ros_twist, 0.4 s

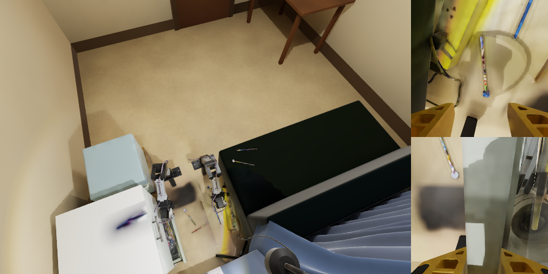R 257 -237 183, -1 3 -100, 1 -100 -3, 20. L 310 170 102, -6 15 -99, 28 -95 -16, 43. Camera 609 -64 1914, -43 17 -89, 36 93 0

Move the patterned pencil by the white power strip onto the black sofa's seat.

right_twist: {linear: {x: 0.000, y: 0.000, z: 0.000}, angular: {x: 0.00, y: 0.00, z: 0.00}}
right_gripper: {position: 0.000}
left_twist: {linear: {x: -0.075, y: -0.007, z: -0.084}, angular: {x: 0.02, y: -0.06, z: 0.03}}
left_gripper: {position: 0.042}
